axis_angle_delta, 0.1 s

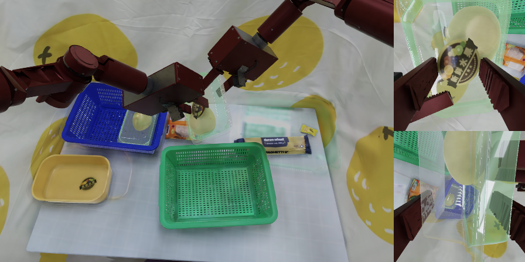R 512 -34 363, -24 61 -76, -37 66 65, 65. L 454 5 366, 29 -60 -75, 4 79 -61, 45. Camera 64 -19 890, 52 3 -86, 6 -100 0

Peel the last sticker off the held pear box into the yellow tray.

right position: 0.2 -0.2 -0.2; rotation: -0.58 -0.71 0.39 0.6; gripper: 2.5
left position: -0.7 1.5 2.0; rotation: -0.22 -0.98 -0.03 0.4; gripper: 0.0
